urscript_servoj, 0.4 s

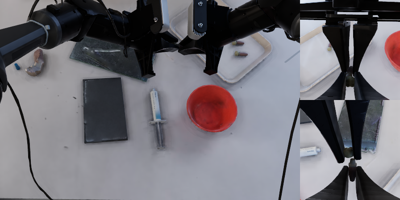R joints 1 115 -80 45 58 -105, 399 -100 107, 9 60 -79, 100 -6 6, 8. L joints -31 121 -83 -77 41 116, 394 -67 124, 18 -79 -58, -98 -9 -18, 10. Camera 4 8 704, 41 -5 -91, 2 -100 6
servoj([0.0210, 2.0095, -1.4013, 0.7907, 1.0046, -1.8318]) # right
rq_move(234) # right
servoj([-0.5482, 2.1064, -1.4494, -1.3402, 0.7235, 2.0303]) # left
rq_move(229) # left

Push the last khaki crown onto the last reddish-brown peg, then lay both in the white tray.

rq_move(255) # right
servoj([-0.5524, 2.1241, -1.4675, -1.3376, 0.7272, 2.0309]) # left
rq_move(244) # left
